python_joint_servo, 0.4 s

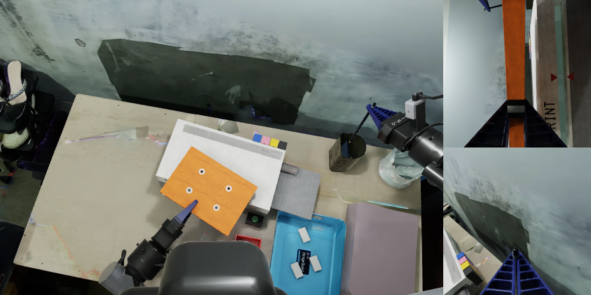R joints -38 -93 45 -68 1 -44 5, 532 -438 329, 81 51 -31, 50 -86 -12, 5. L joints 18 27 -29 -113 157 21 -28, 317 28 172, 72 -69 4, 7 1 -100, 18. Camera 76 -23 1221, 36 -2 -93, -2 -100 2
right.servo_j([-0.663, -1.632, 0.789, -1.194, 0.025, -0.773, 0.092])
right.gripper.move(0.005)
left.servo_j([0.320, 0.468, -0.508, -1.980, 2.739, 0.361, -0.487])
left.gripper.move(0.018)

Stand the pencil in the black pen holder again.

right.servo_j([-0.663, -1.637, 0.789, -1.202, 0.025, -0.766, 0.094])
right.gripper.move(0.000)
left.servo_j([0.365, 0.202, -0.441, -1.925, 2.724, 0.256, -0.393])
left.gripper.move(0.000)
